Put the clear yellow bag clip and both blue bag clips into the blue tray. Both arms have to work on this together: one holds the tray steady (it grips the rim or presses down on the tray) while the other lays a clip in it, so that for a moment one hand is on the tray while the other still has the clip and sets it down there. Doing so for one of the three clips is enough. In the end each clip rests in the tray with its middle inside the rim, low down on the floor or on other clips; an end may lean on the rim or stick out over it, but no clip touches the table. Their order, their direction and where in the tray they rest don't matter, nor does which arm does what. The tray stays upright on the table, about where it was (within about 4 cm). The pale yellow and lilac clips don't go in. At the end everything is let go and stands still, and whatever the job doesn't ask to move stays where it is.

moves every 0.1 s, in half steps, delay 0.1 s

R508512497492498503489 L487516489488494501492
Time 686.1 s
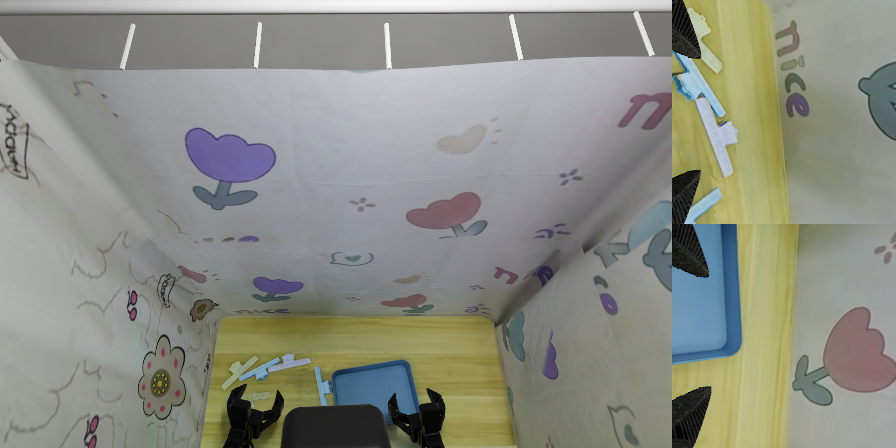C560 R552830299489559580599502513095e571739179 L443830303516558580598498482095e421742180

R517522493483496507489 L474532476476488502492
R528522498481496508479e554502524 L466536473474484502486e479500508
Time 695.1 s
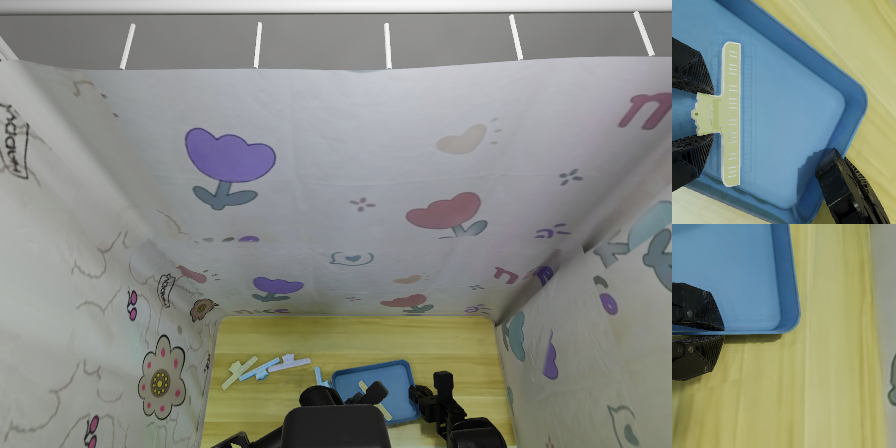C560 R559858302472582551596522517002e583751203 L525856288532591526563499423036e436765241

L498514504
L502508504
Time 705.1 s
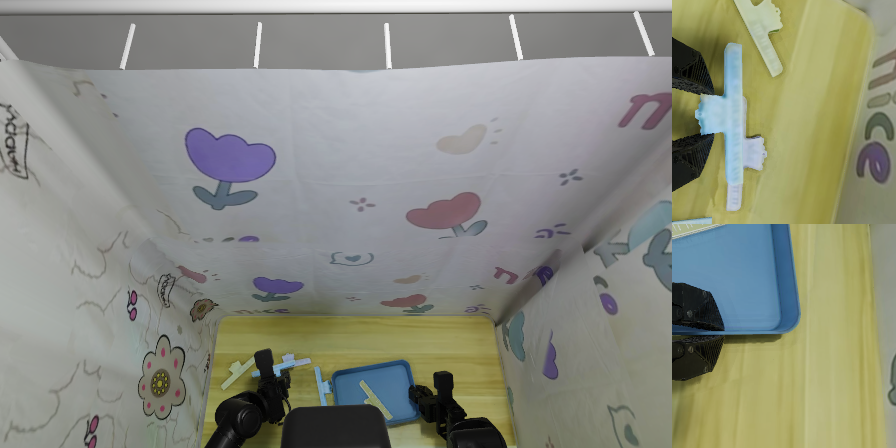C560 R559858302472582551596522516002e583751203 L450848309490591540597500524035e413759217

L574496494500526500490
L574496496502526500490
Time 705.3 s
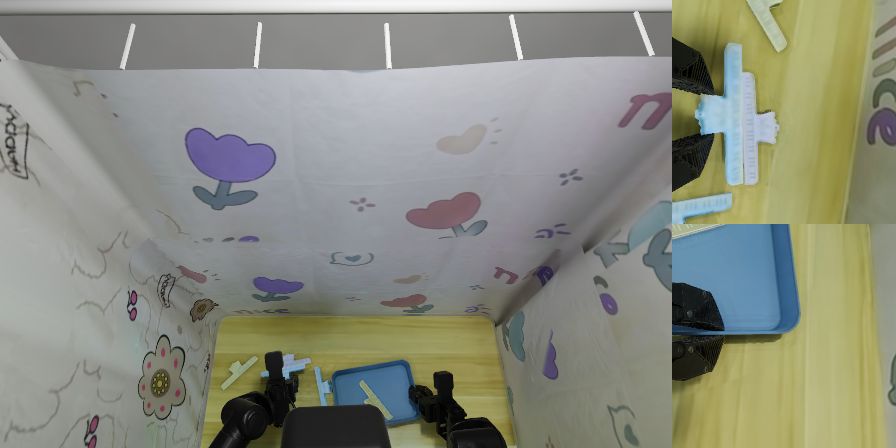C560 R559858302472582551596522516002e583751203 L457848307494591541599501514035e413759219

L576496496502526498490
L578496492500526500490
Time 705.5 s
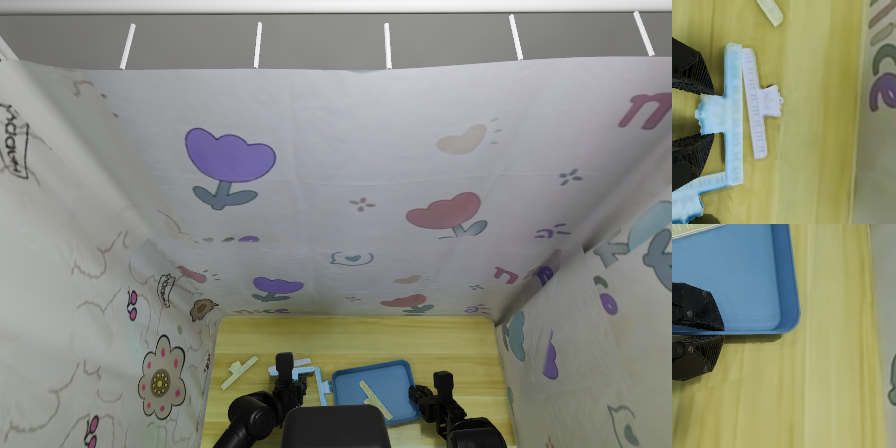C560 R559858302472582551596522516002e583751203 L464847307497591542600500505035e414760221

L574496492500524500490
L576496494500526498490
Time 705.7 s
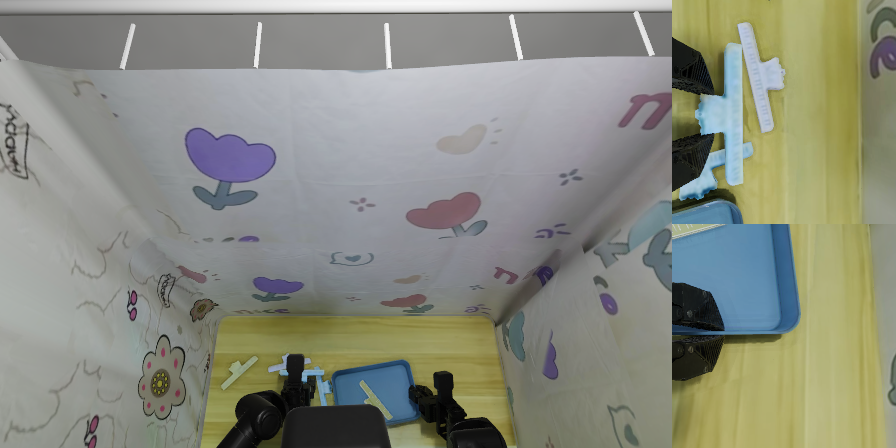C560 R559858302472582551596522516002e583751203 L471847305501591541600501496035e416761223

L574498494502526500490
L572496494502524500490
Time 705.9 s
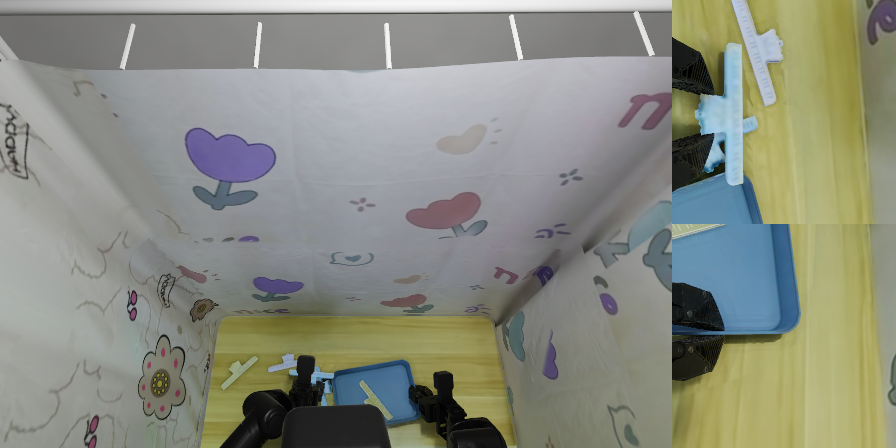C560 R559858302472582551596522516002e583751203 L479847304505591541599500487035e417762225

L575498490500526498490
L576496494500526500490
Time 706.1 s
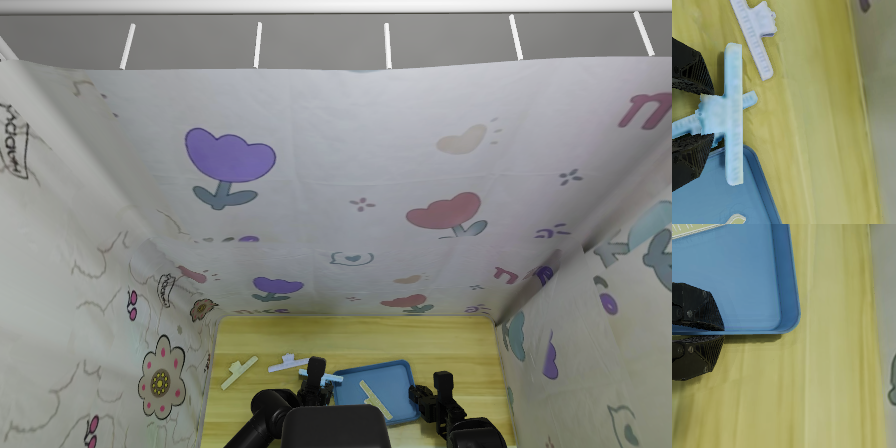C560 R559858302472582551596522516002e583751203 L486847303509591540598500478035e419762228

L574496494502526500490
L576496494502526498490
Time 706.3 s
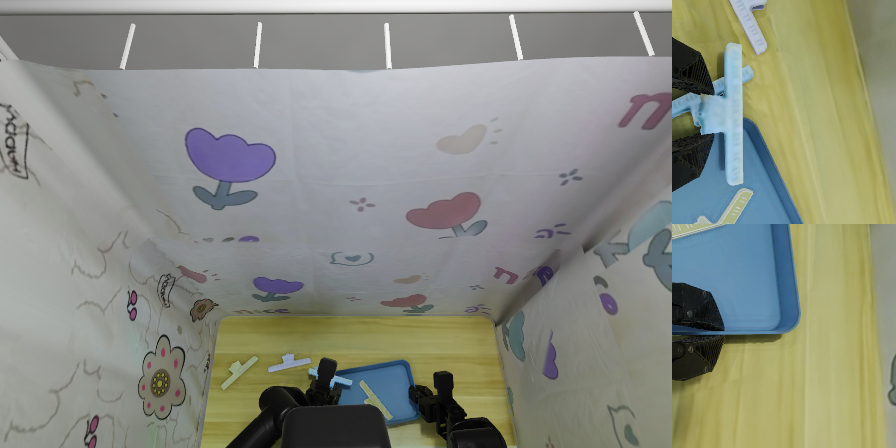C560 R559858302472582551596522516002e583751203 L493847302512591539595500469035e422763231

L574498492500526500490
L572496494500524500490
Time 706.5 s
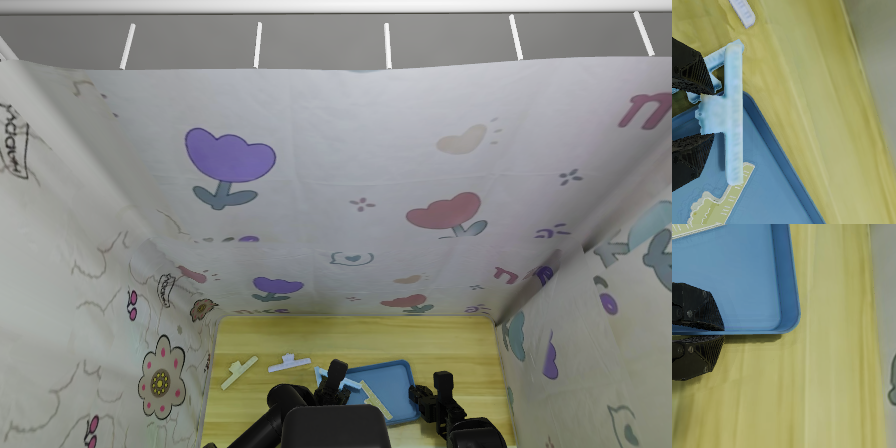C560 R559858302472582551596522516002e583751203 L500847301516591538592500461035e424764234

L574496496502526500490
L574496494502526500490
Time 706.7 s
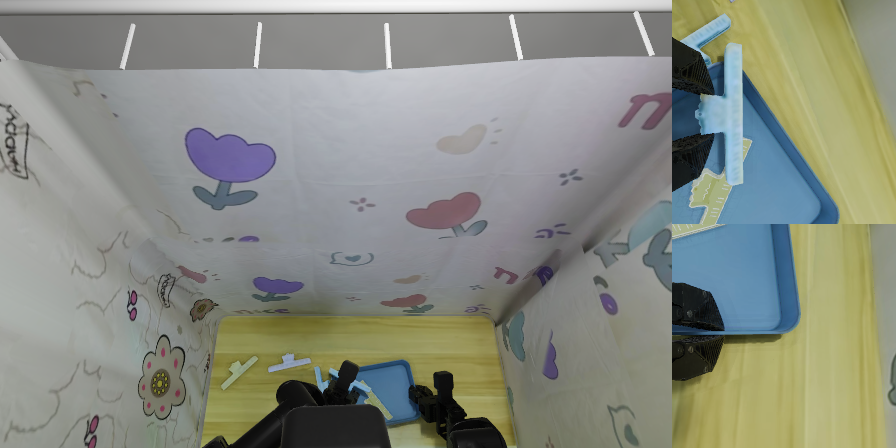C560 R559858302472582551596522516002e583751203 L507847300520591536588500453035e428764238

L572496493502526500490
L572498493500526500490
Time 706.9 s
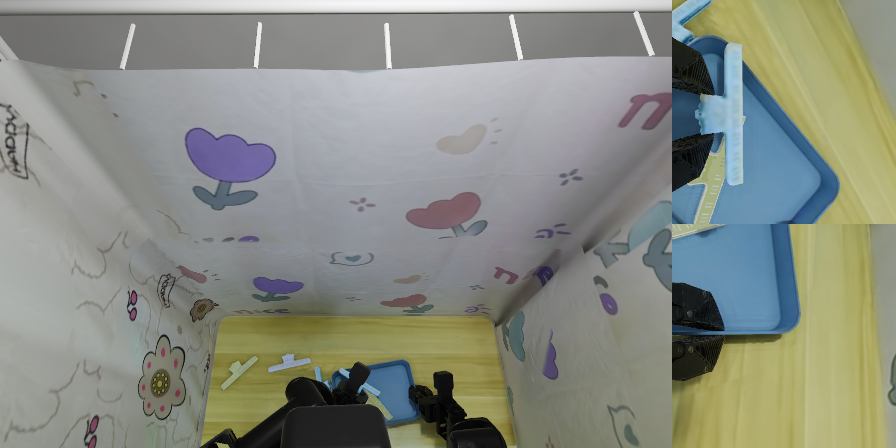C560 R559858302472582551596522516002e583751203 L515846299523591535583500445035e431764242

L574500494500526500490e538492555
L572498496502524500490e538490555
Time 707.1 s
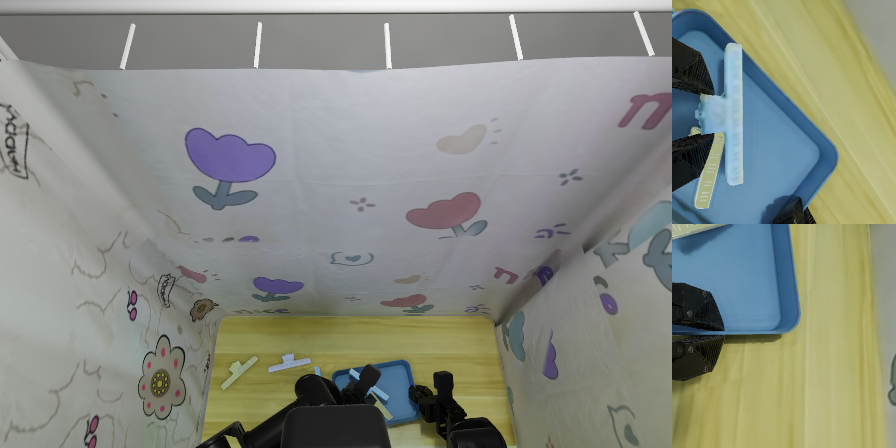C560 R559858302472582551596522516002e583751203 L522847297526591532578499437035e435764246

L560516499504526500490
L548530498502526500490
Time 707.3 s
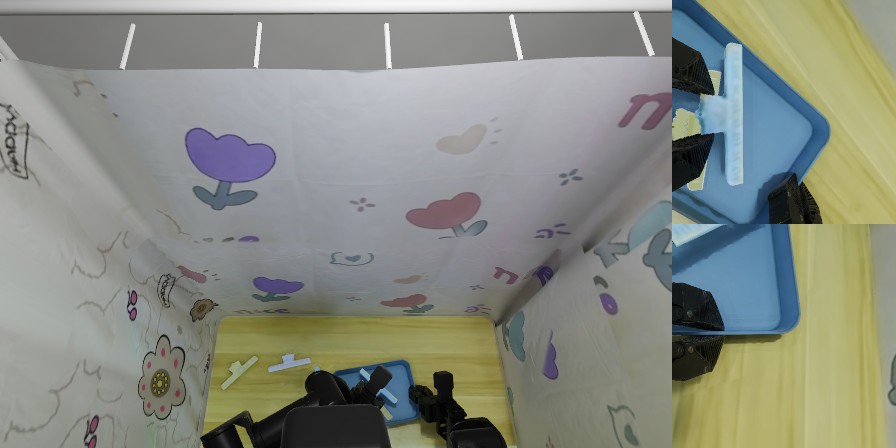C560 R559858302472582551596522516002e583751203 L529847296529591530572499431035e438763251

L532532500502524502490
L520518502502514502490
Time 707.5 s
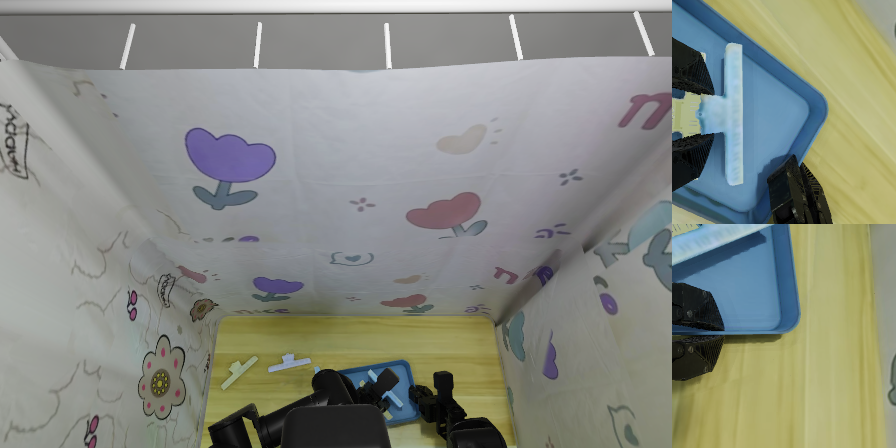C560 R559858302472582551596522516002e583751203 L533851296532591527566499424035e441762255

L510518505
L506522504e507494515
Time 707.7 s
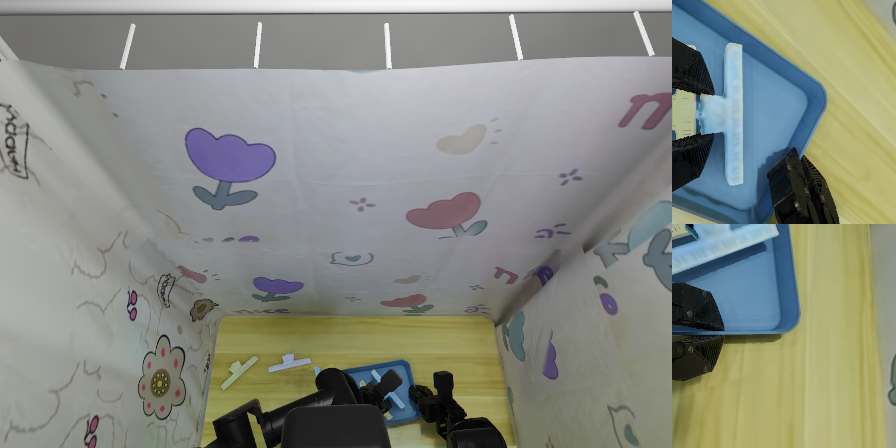C560 R559858302472582551596522516002e583751203 L535853296532591526563500422035e443761257

L504522502e505494516
L500518504
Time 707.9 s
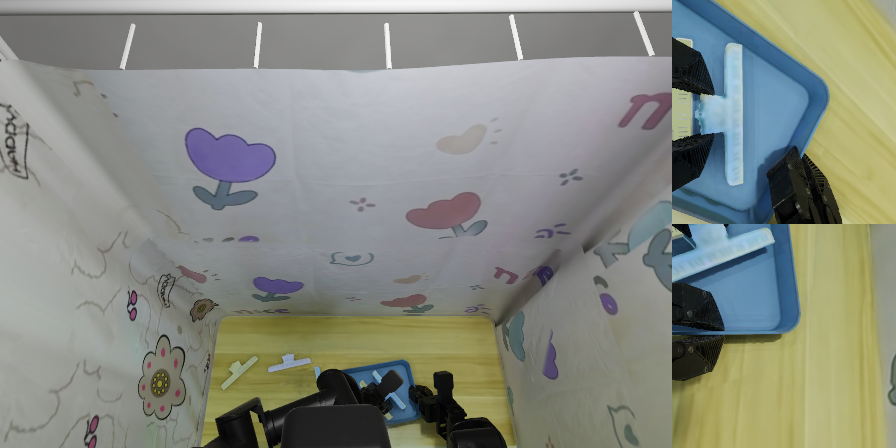C560 R559858302472582551596522516002e583751203 L535855296532591526563500422035e444761258

L502514502
L504508502
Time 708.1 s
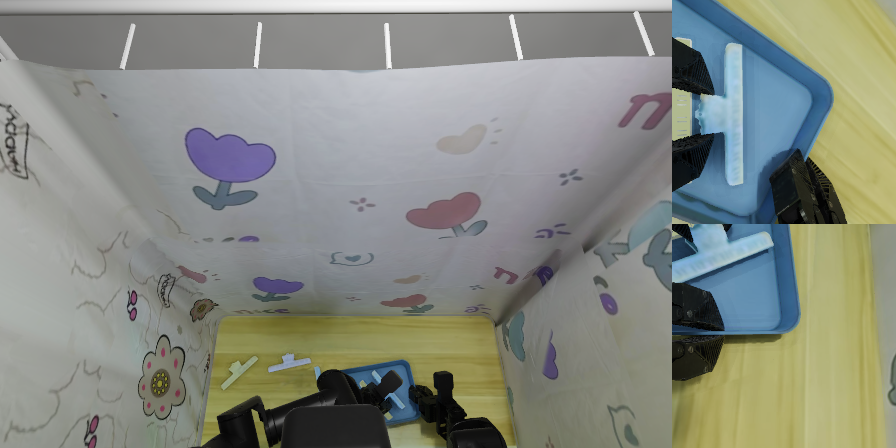C560 R559858302472582551596522516002e583751203 L535857296532591526563500422035e444760258

L504508502
L504510504
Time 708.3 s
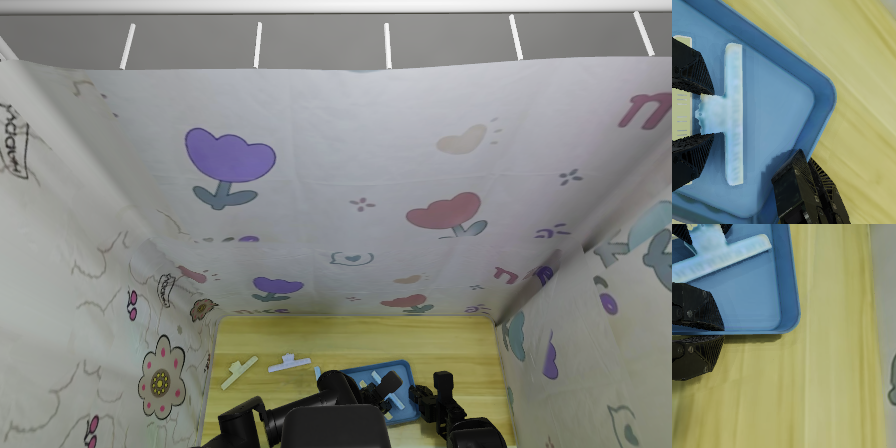C560 R559858302472582551596522516002e583751203 L535858296532591526563500422035e445760258

L502514502
L502508504
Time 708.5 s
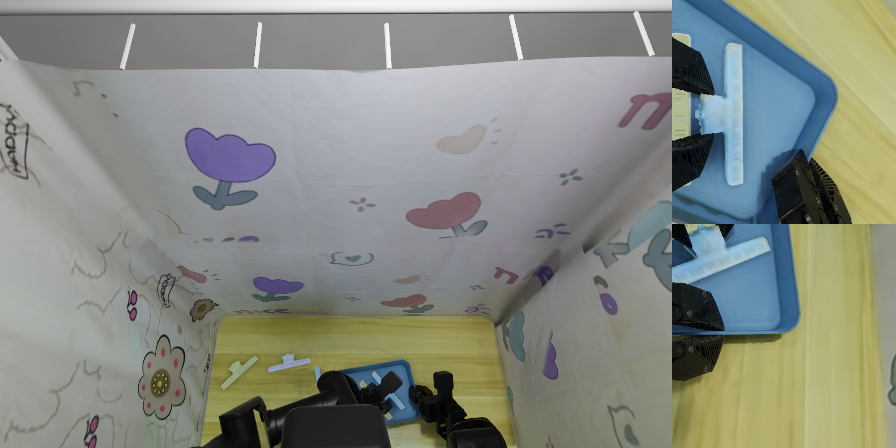C560 R559858302472582551596522516002e583751203 L536859296532591526563500422035e445760258

L500504500e499496512
L496504500e497496512
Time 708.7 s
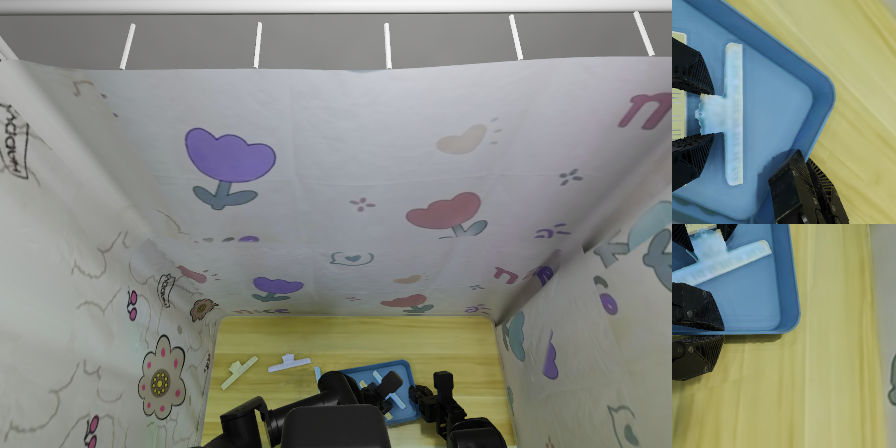C560 R559858302472582551596522516002e583751203 L536859296533591526563500422035e445760259

L496504500
L496504500
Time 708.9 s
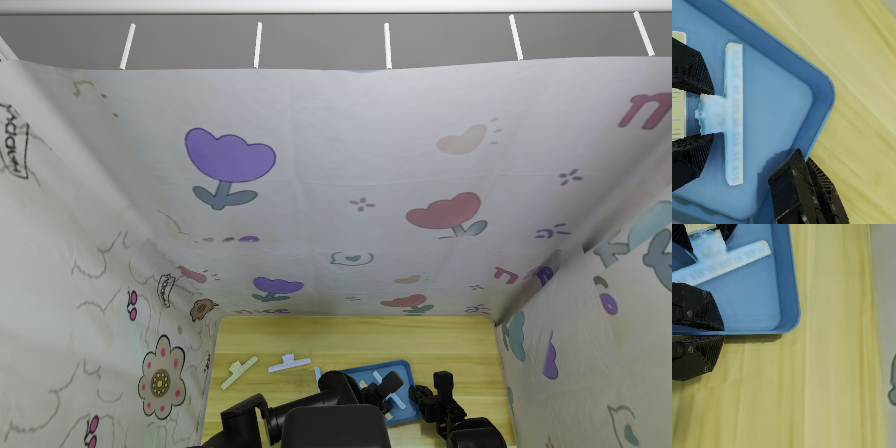C560 R559858302472582551596522516002e583751203 L536859296533591526563500422035e445760260

L496504500
L496504500
L496504500
L496504500
L496504500
L496504500
L496504500
L496504500
L496504500
L496504500500500500516
L496504500500500500516
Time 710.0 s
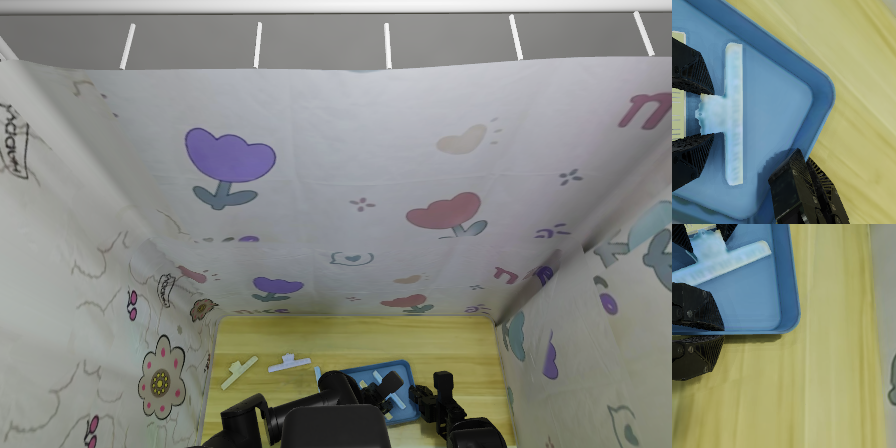C560 R559858302472582551596522516002e583751203 L536859296533591526562500422036e445760260

L496504500500500502515
L500500498500502500507
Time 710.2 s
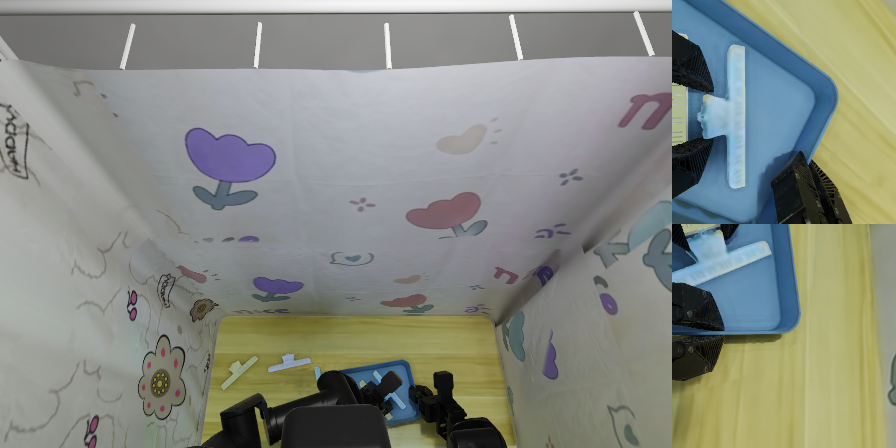C560 R559858302472582551596522516002e583751203 L535860296532591526563500422046e445760260

hold
hold
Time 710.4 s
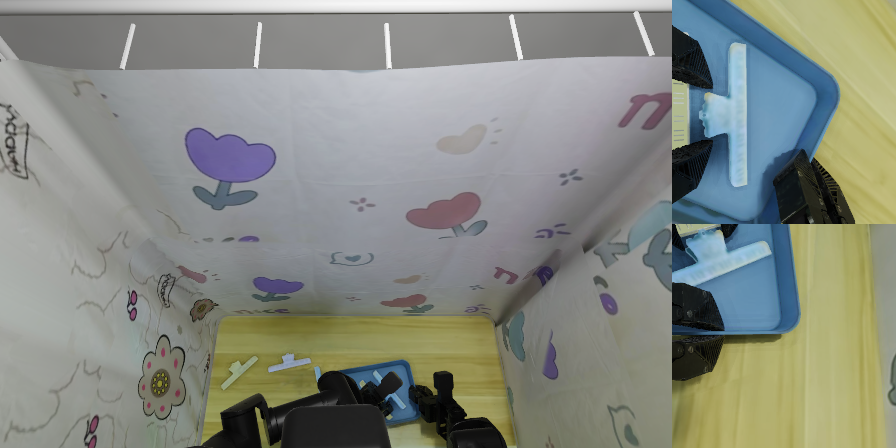C560 R559858302472582551596522516002e583751203 L535860296533591526562500422050e445760260

hold
hold
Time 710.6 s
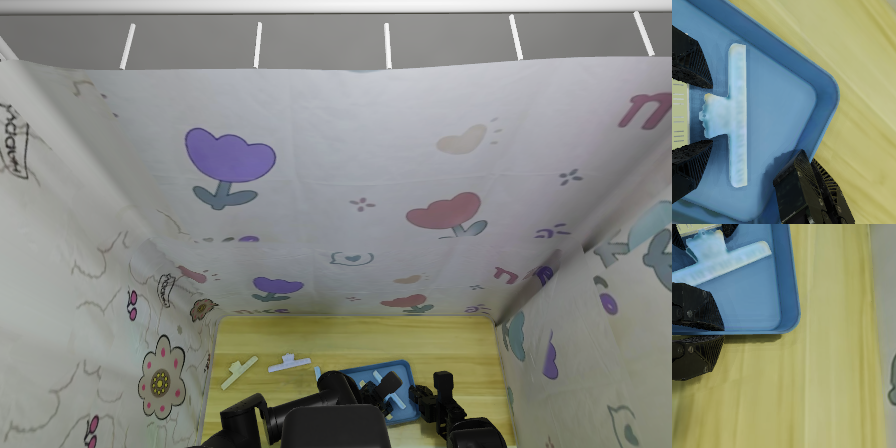C560 R559858302472582551596522516002e583751203 L535860296533591526562500422050e445760260

L494476494
L483452487
L469434484500508500500
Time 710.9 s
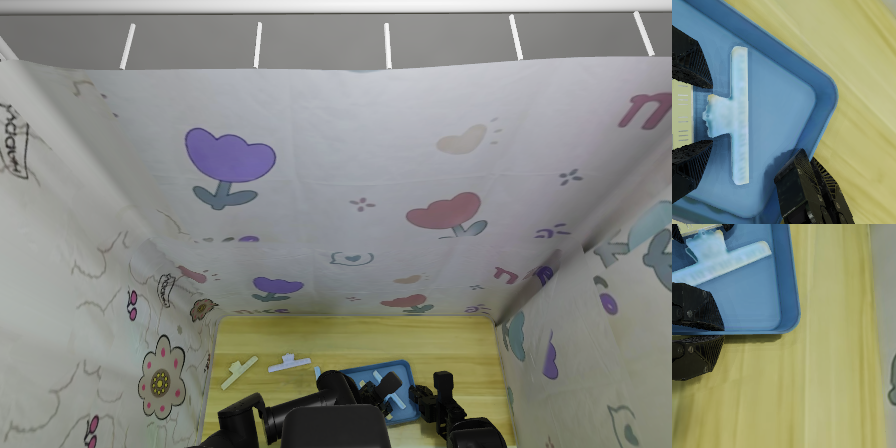C560 R559858302472582551596522516002e583751203 L534857295532591526562501421050e442760260

L456428481500516500500
L442448498502518498500
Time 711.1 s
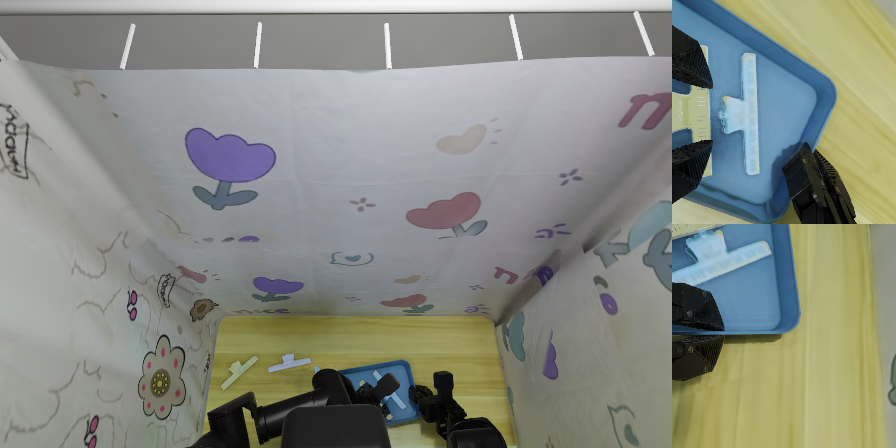C560 R559858302472582551596522516002e583751203 L531850292533591524559500419050e436760260

L433470511502516498500
L437488513500514502500
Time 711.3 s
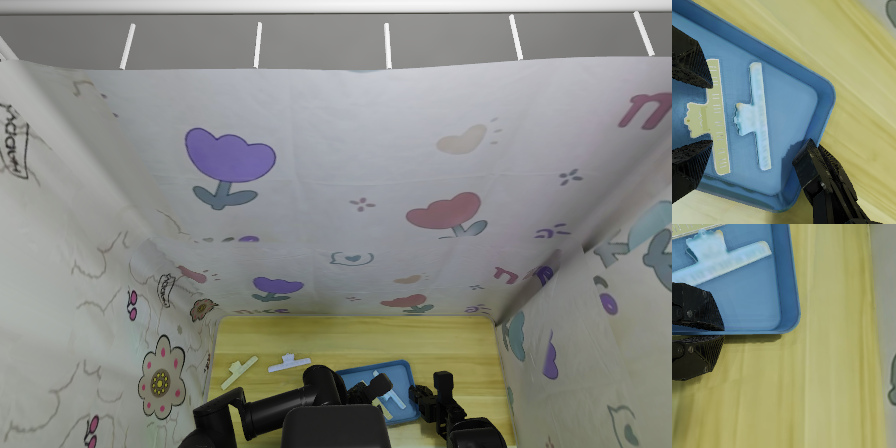C560 R559858302472582551596522516002e583751203 L525845292536591522554499416050e429758262

L443494512500514502500
L435500517502514500500
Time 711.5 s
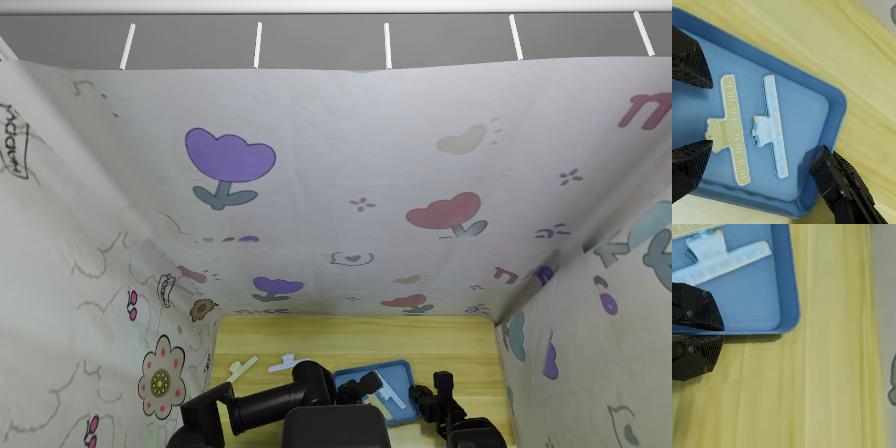C560 R559858302472582551596522516002e583751203 L519844293537591520549499413050e422756264

L435504519502512502500
L435502517502514502505
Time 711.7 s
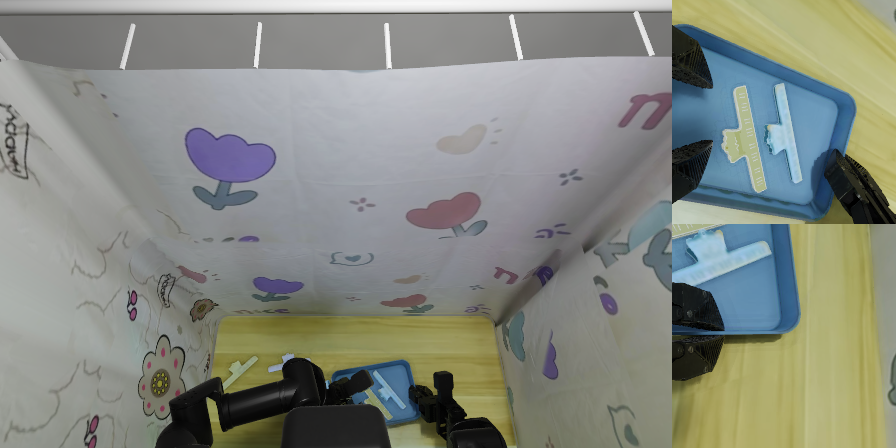C560 R559858302472582551596522516002e583751203 L512845295538591518545499411050e416753266

L435500517502516500505
L435504517502512502500
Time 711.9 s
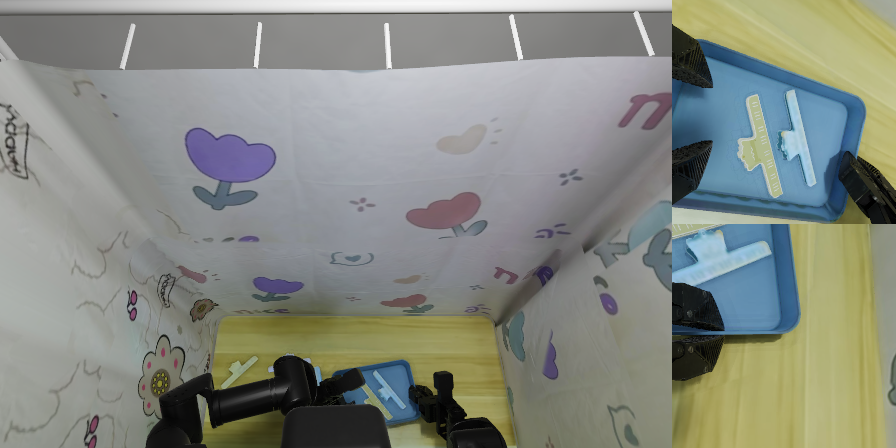C560 R559858302472582551596522516002e583751203 L507845296539591516540500408052e411750268

L439504517500512502500
L443504514500514500500
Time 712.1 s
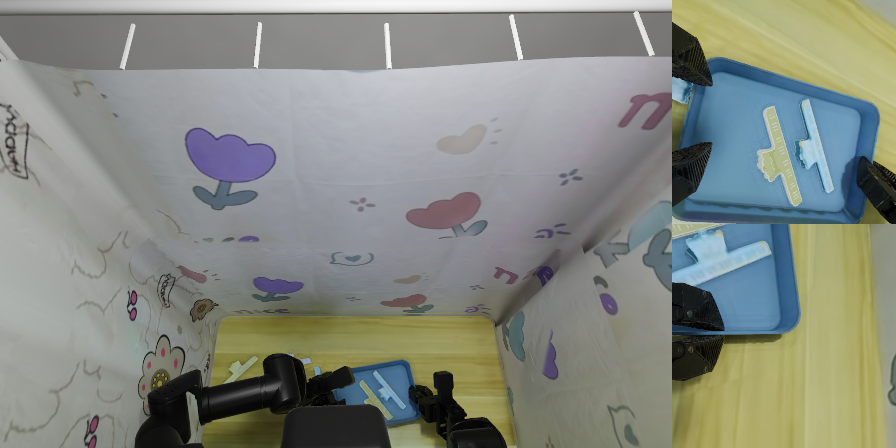C560 R559858302472582551596522516002e583751203 L500845297539591515536500407054e406746269

L443504518502510502500
L461504509500508502500
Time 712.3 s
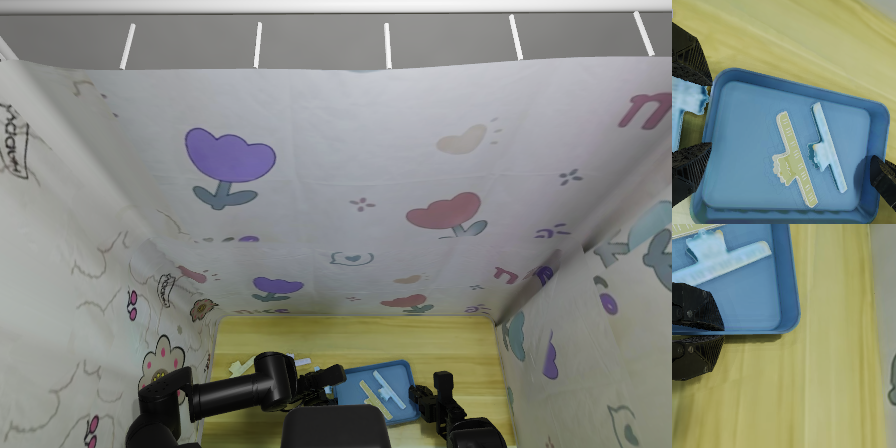C560 R559858302472582551596522516002e583751203 L495846299540591513531500405054e402743269

L479512508500508500500
L485520509502506500500e498502496
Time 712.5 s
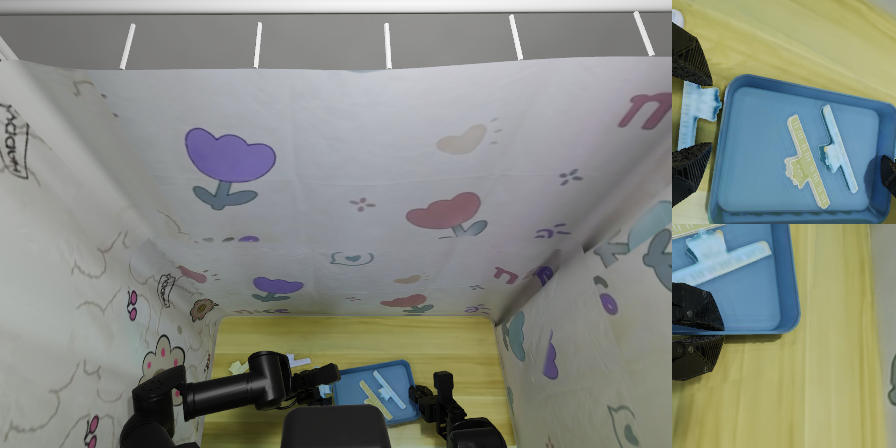C560 R559858302472582551596522516002e583751203 L492846300540591512529500404054e400742270

L485522507500506502500e500504494
L490520501
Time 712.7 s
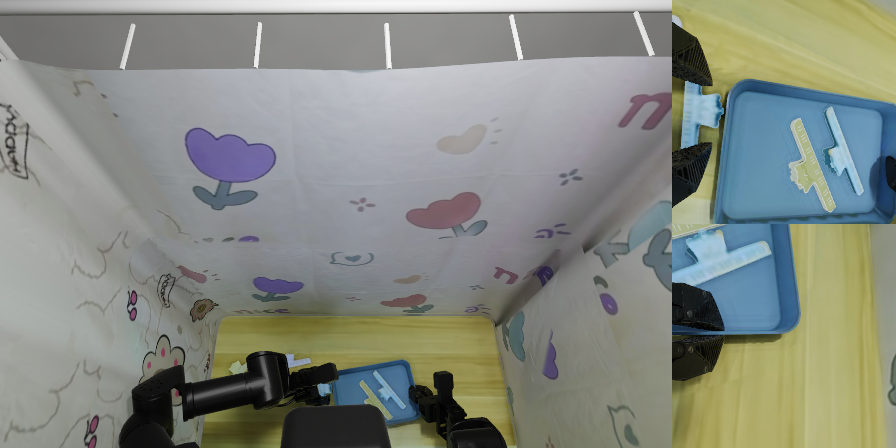C560 R559858302472582551596522516002e583751203 L490848301540591511526501403054e400742270

L494514504500502500500
L494514500500504500500
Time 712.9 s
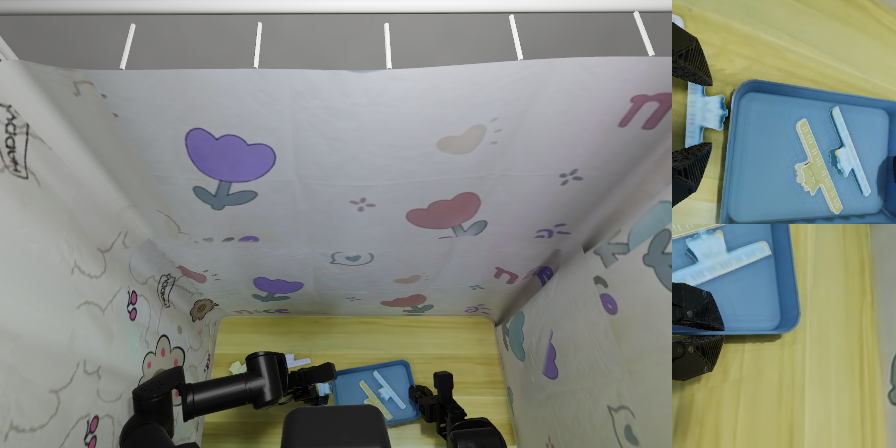C560 R559858302472582551596522516002e583751203 L489850301540591511525500403054e400742269

L492516501
L492514505500504500500
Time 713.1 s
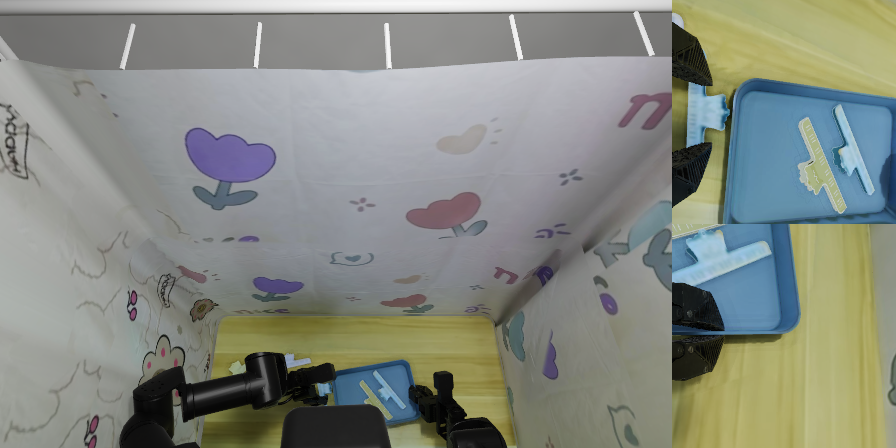C560 R559858302472582551596522516002e583751203 L489851301541591510524500403054e400742269

L496510502
L498506502
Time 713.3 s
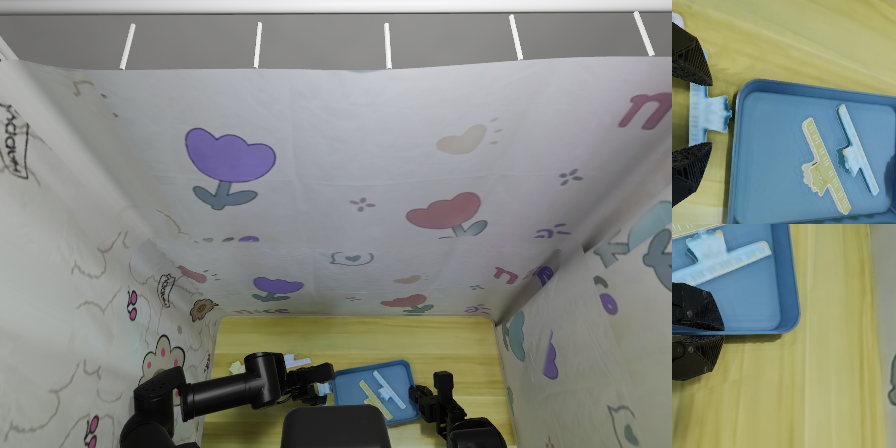C560 R559858302472582551596522516002e583751203 L488852302541591510523500403054e400742269

hold
hold
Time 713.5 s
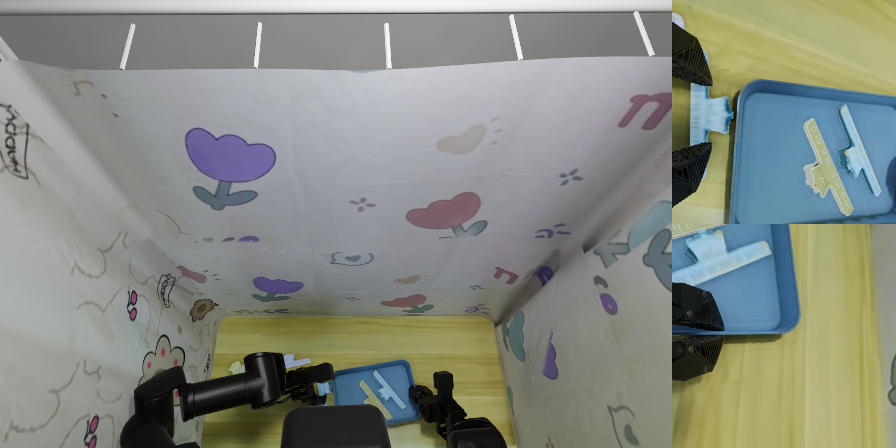C560 R559858302472582551596522516002e583751203 L488853302541591510522500403054e400742270

hold
L512524501
L524548504500502500500
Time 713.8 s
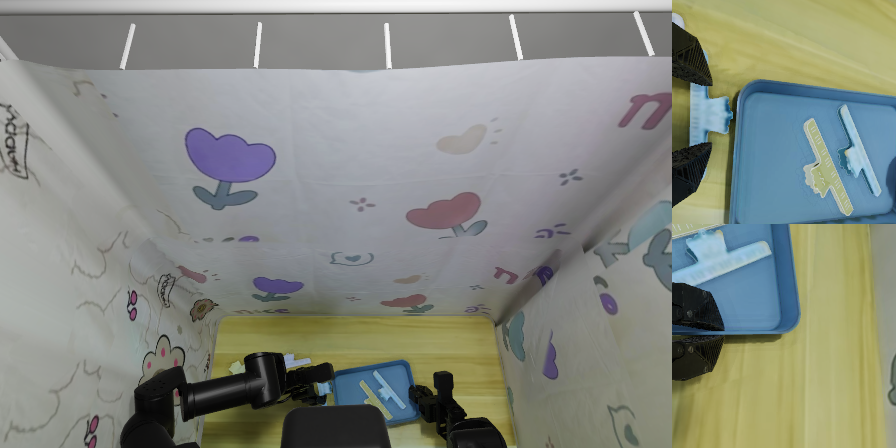C560 R559858302472582551596522516002e583751203 L488853302541591510522501403054e401743270

L522546496
L512532497
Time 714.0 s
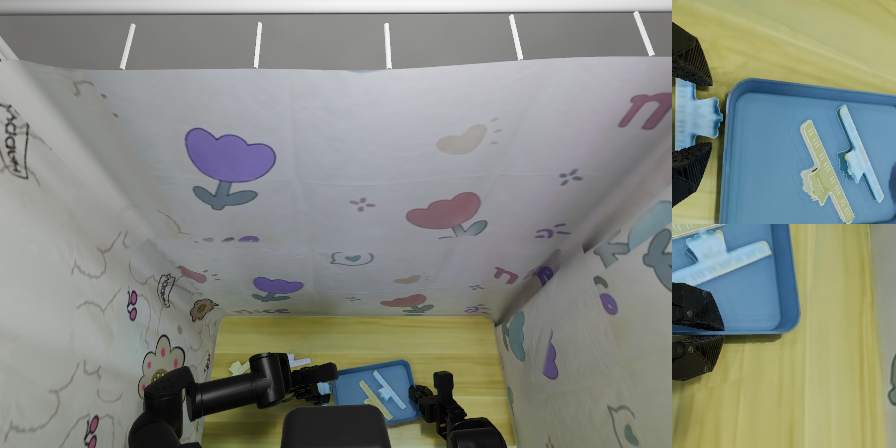C560 R559858302472582551596522516002e583751203 L491858303541591510522501402054e405745270

L504516498500500502460
L500506496500500500460
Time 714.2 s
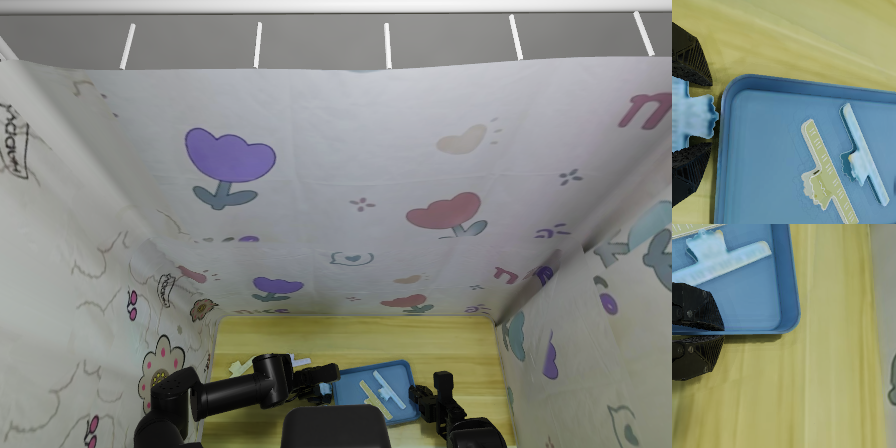C560 R559858302472582551596522516002e583751203 L492860303541591510521501402050e407746270

L498502496498500500460
L498502496498500500465
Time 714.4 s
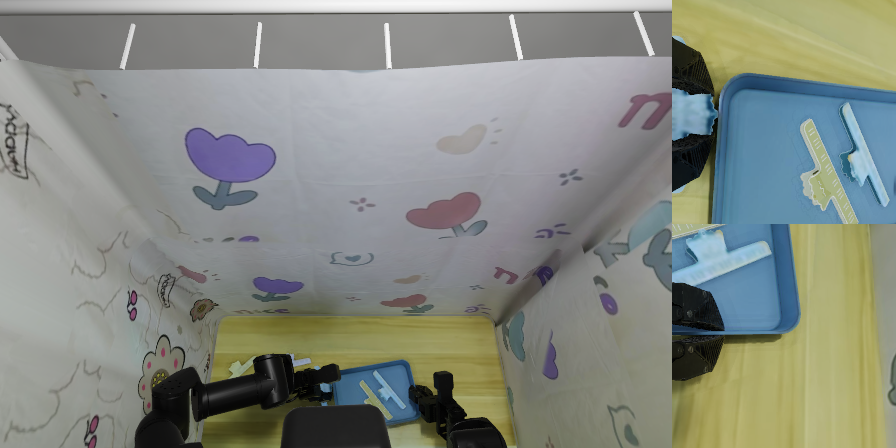C560 R559858302472582551596522516002e583751203 L493861303541591510521501402035e407746270

L498502498500500502465
L498502498500500502465
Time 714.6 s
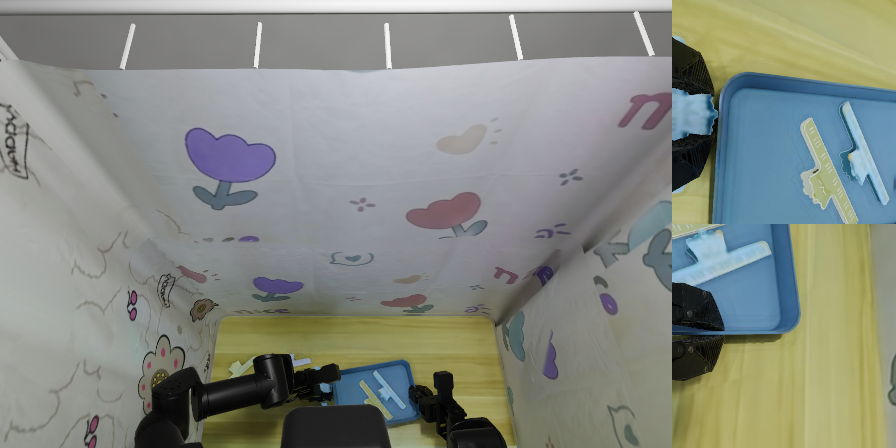C560 R559858302472582551596522516002e583751203 L492861303541591509521500402035e407746270

L494488496
L492474497
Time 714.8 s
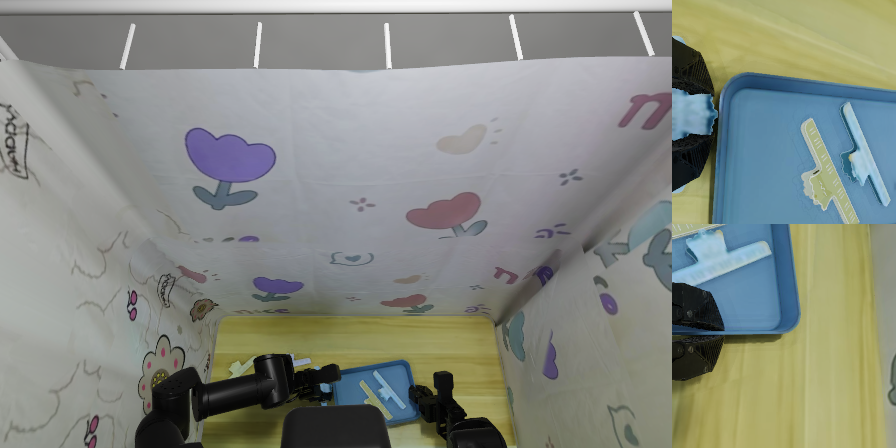C560 R559858302472582551596522516002e583751203 L492860302541591509521500402035e407746270

L490458503
L492450507
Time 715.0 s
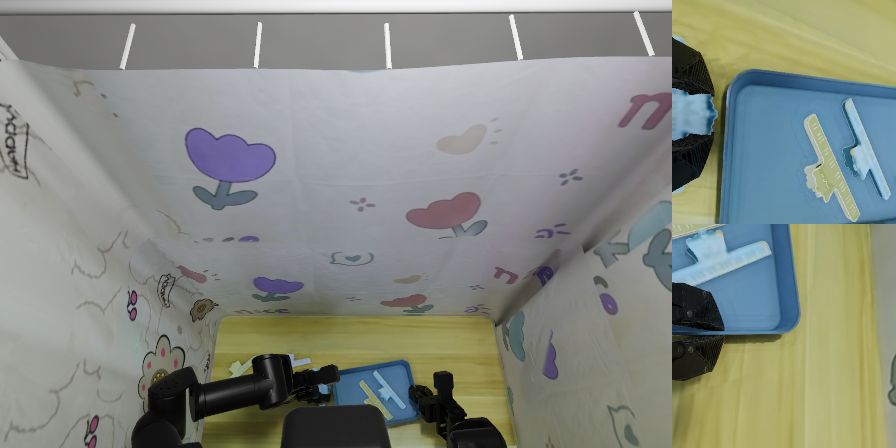C560 R559858302472582551596522516002e583751203 L491858301540591508521500402035e405745270

L492450507
L494452506
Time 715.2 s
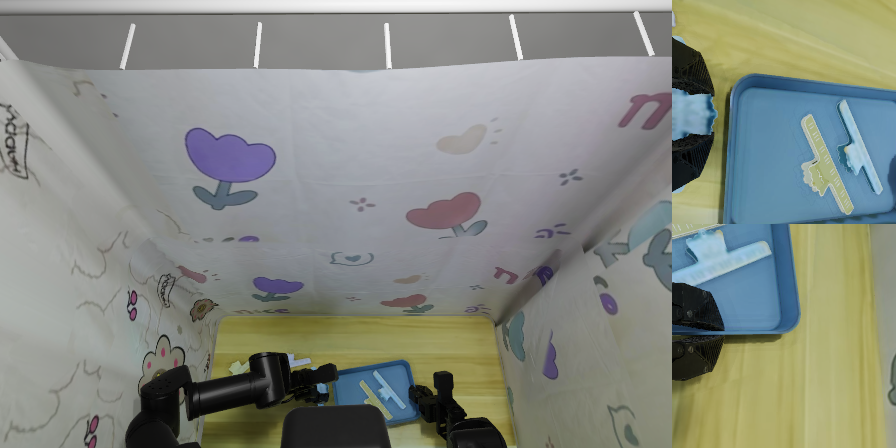C560 R559858302472582551596522516002e583751203 L490853301540591508521500402035e402743270

L496472506
L501488508
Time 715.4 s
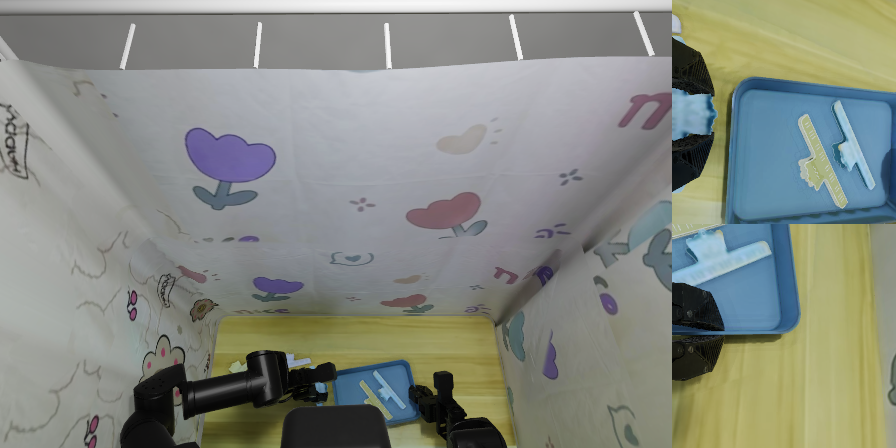C560 R559858302472582551596522516002e583751203 L489849301540591509521500402035e400741271

L500496504
L500496504
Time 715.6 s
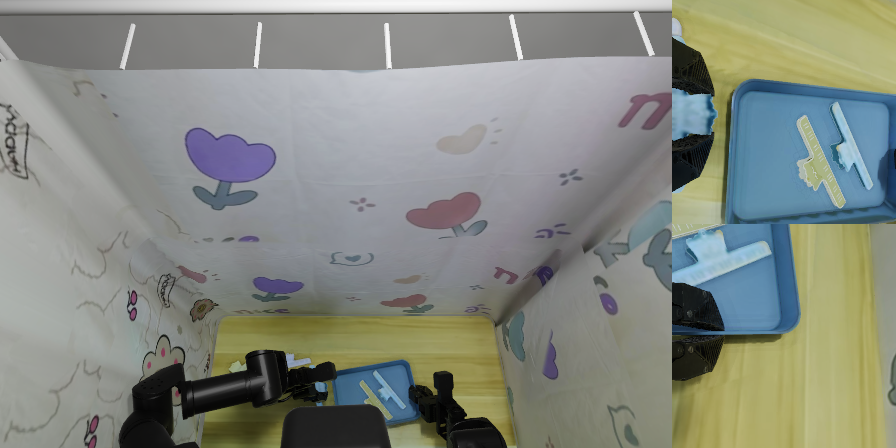C560 R559858302472582551596522516002e583751203 L489849301540591509521500402035e400741271

L500498504
L500498504
L500498504
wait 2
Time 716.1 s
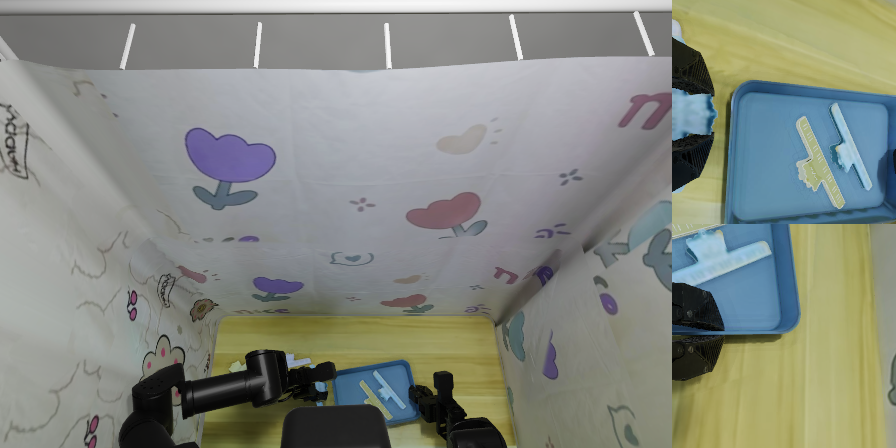C560 R559858302472582551596522516002e583751203 L489848302540591509521500402035e400741271

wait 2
L527496488500502500490
L554492474500504500490
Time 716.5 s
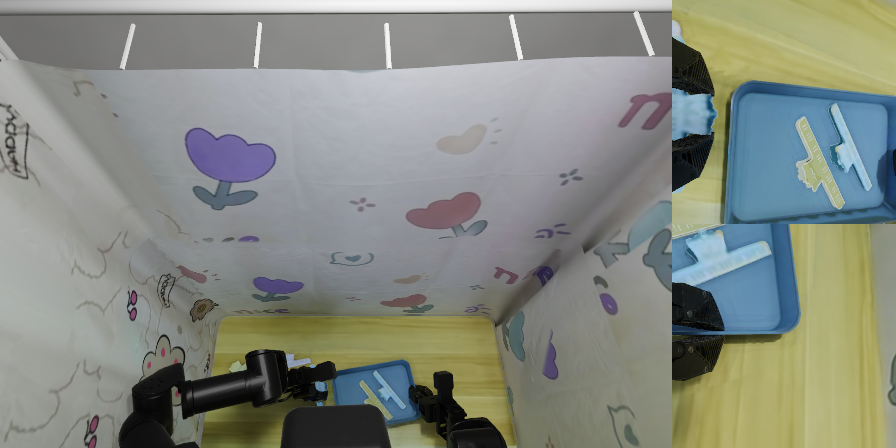C560 R559858302472582551596522516002e583751203 L489848302540591509521501402035e400741271

L550492476498504496490
L546498474498504498490
